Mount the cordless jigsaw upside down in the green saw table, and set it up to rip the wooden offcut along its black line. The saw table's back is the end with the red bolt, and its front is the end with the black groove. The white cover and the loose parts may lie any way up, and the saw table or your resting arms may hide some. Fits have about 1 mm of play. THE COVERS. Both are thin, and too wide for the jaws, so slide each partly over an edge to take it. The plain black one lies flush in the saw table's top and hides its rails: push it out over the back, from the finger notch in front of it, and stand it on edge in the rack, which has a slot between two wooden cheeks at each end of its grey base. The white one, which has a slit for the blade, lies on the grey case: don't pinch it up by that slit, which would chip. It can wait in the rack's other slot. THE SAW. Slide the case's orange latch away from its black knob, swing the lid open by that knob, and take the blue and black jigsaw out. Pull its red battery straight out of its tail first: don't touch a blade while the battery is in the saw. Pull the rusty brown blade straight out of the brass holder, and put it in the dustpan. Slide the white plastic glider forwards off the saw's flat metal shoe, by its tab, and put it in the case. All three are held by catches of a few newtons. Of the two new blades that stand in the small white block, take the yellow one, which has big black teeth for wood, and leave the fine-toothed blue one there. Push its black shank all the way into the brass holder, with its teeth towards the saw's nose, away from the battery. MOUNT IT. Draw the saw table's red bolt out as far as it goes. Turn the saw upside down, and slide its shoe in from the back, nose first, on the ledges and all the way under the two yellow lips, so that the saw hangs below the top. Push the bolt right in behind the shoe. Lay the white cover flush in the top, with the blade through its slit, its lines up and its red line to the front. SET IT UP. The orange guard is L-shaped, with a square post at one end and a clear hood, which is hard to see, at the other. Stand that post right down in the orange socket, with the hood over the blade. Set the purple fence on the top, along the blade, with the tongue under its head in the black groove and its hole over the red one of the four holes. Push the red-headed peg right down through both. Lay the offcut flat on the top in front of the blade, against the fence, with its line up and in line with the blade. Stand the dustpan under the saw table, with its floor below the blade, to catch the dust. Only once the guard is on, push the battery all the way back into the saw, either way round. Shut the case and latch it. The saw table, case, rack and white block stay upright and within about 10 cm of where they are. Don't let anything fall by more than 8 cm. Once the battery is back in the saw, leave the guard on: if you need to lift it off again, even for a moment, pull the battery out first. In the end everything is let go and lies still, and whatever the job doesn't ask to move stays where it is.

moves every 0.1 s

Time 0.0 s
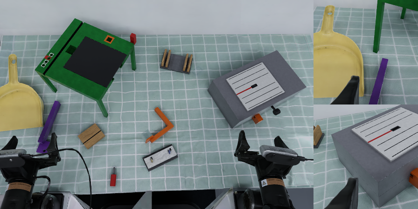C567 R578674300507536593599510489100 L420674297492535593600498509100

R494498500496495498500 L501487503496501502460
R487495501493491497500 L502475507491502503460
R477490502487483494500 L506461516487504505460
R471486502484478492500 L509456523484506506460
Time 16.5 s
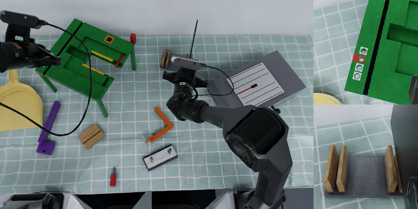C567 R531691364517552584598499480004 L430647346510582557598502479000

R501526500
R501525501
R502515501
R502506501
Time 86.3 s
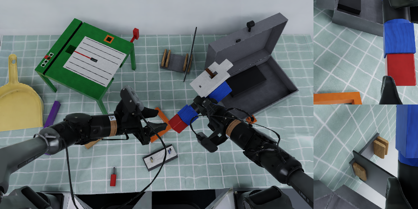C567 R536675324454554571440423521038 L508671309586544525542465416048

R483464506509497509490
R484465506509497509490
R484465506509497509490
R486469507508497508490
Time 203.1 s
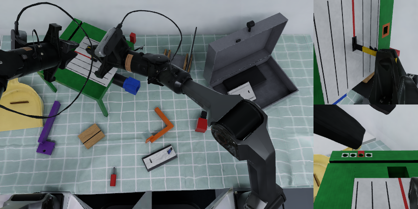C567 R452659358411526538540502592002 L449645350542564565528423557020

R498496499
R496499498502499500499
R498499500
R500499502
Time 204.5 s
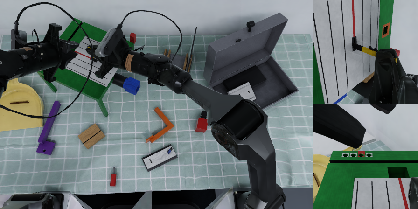C567 R452659358411525538539502592002 L449645350542564565528423557020

R499504502
R499505501
R499505501
R499505502
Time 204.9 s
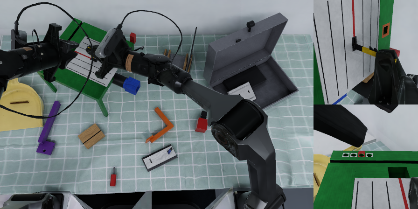C567 R452659358411525538539501592002 L449645350542564565528423557020

R499505502
R499505502
R499505502
R499505502
R499505502
R499505502
R499505502
R499505502
R499505502
R499504502
R499505502
R499505502
R499505502
R499498501
R499492501500500500499
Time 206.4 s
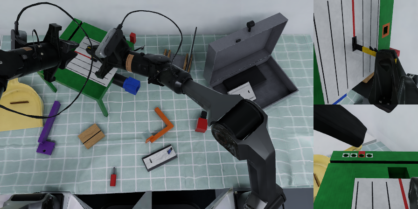C567 R452659358411525537539501592002 L449645350542564565528423557020

R499493501
R499493501
R499496502
R499498503
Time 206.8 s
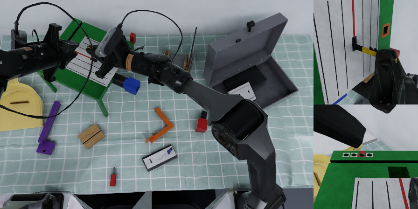C567 R452659358411525537539502592002 L449645350542564565528423557020

R498498500
R497497498
R496497497
R496497497
R496497496
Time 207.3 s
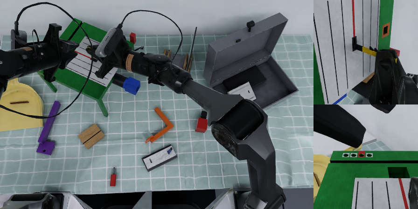C567 R452659358411525537539502592002 L449645350542564565528423557020

R496497496
R498498499
R500499503
R500499503
R499499503
R500499504
R501499505
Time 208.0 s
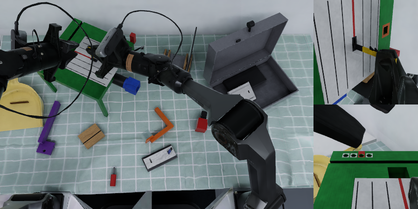C567 R452659358411525537539502592002 L449645350542564565528423557020

R499499501
R496500498
R496502498
R497505499
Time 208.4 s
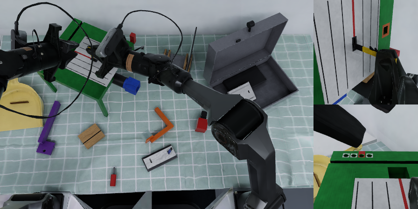C567 R452659358410525537539502592002 L449645350542564565528423557020

R497505499
R497505499
R497505499
R497505498
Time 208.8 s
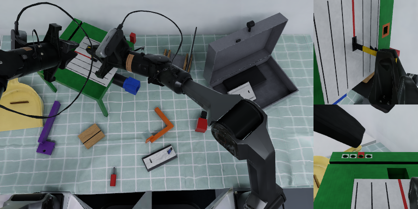C567 R452659358411524538539502592002 L449645350542564565528423557020

R497505498
R497505499
R497505498
R497505498
R497505499
R497505499
R497505499
R497505498
R497504499
R497504499
R497505499
R498498500
R500492501
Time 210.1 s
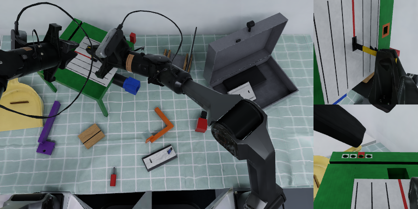C567 R452659358410524537539501592002 L449645350542564565528423557020

R500493501
R499493501
R498496499
R496498497
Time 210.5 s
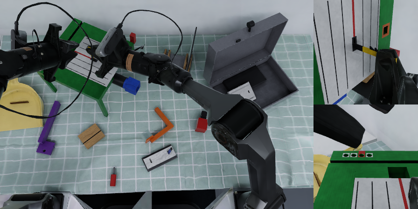C567 R452659358411525537539502592002 L449645350542564565528423557020

R498498499
R500498502
R500498503
R500498503
R501498504
R501498505
R499498502
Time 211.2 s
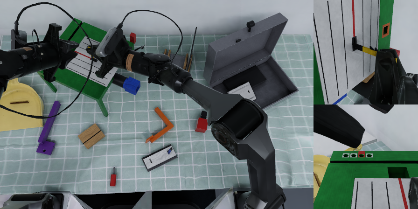C567 R452659358410525537539502592002 L449645350542564565528423557020

R498497500
R497497499
R497497498
R497498497
R496498496
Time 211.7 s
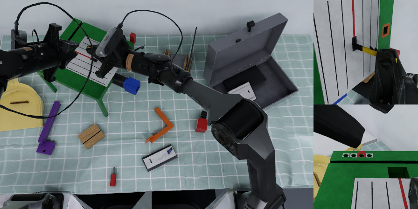C567 R452659358410525537539502592002 L449645350542564565528423557020

R496498496
R496498495
R499500500
R501501504
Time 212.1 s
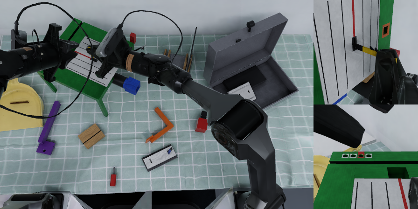C567 R452659358411524537539502592002 L449645350542564565528423557020

R501503503
R499505501
R499505501
R499504501
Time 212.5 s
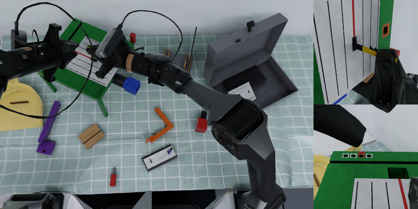C567 R452659358410524537539501592002 L449645350542564565528423557020

R499505501
R499505501
R499505501
R499505501
R499505501
R499505501
R499505501
R499505501
R499505501
R499505501
R499504501
R499504501
R499505501
R499498501
R500492500
R500493501
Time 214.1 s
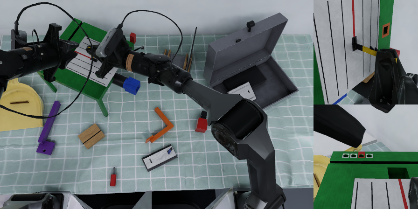C567 R452659358410524537539502592002 L449645350542564565528423557020

R500494501
R499496501
R500498502
R498497500
R496497497502500501499
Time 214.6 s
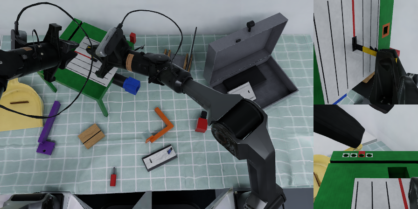C567 R452659358410525537539502592002 L449645350542564565528423557020

R496497496
R496497495
R496497494
R495497494
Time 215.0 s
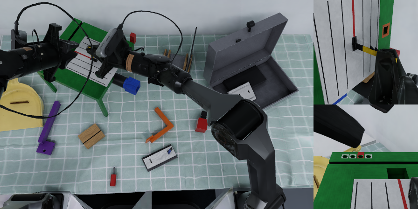C567 R452659358411524538539502592002 L449645350542564565528423557020

R498498497
R500499501
R500499502
R499499501
R500499502
R500499503
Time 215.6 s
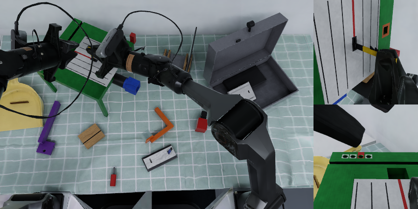C567 R452659358410524538539502592002 L449645350542564565528423557020

R501499504
R501499505
R499499503
R498499500
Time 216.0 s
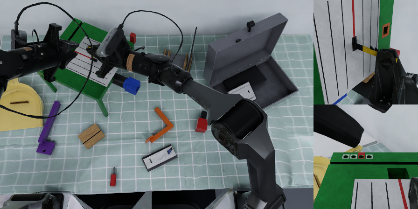C567 R452659358410523537538503592002 L449645350542564565528423557020

R497499499
R497500498
R497503498
R497506498
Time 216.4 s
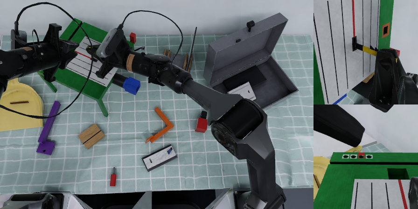C567 R452659358410523537539502592002 L449645350542564565528423557020

R497505498
R497505498
R497505498
R497505498
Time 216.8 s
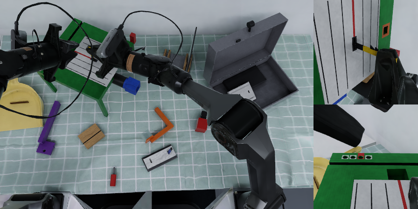C567 R452659358410523538539501592002 L449645350542564565528423557020

R497505498
R497505498
R497505498
R497505498
R497505498
R497505498
R497505498
R497505498
R497505498
R497505498
R497505498
R498498499
R499492500
R499493501
R499494500
